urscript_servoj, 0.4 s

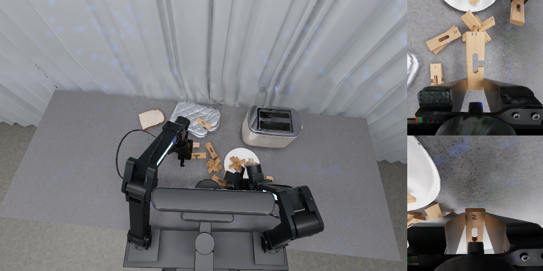R joints 12 100 28 3 -36 -51, 241 -95 65, 13 63 -76, -95 31 10, 27. L joints -17 121 90 -58 17 -104, 364 84 127, -12 -28 -95, -99 7 10, 27. Camera 73 25 1054, 39 0 -92, 3 -100 1
servoj([0.2104, 1.7455, 0.4963, 0.0477, -0.6244, -0.8925]) # right
rq_move(172) # right
servoj([-0.3051, 2.1169, 1.5706, -1.0193, 0.2967, -1.8110]) # left
rq_move(173) # left

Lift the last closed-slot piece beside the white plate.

servoj([0.1600, 1.7394, 0.6220, 0.3010, -0.8239, -1.3677]) # right
rq_move(208) # right
rq_move(210) # left
